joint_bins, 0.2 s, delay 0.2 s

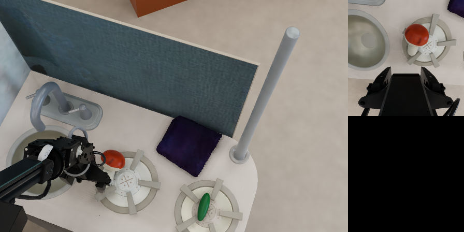R joints 2 15 41 -2 35 2, 245 6 93, -5 -2 -100, 3 -100 2, 56. Camera 100 -204 886, 37 11 -92, 28 -96 0

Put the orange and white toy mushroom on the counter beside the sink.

125 132 123 130 128 127 255
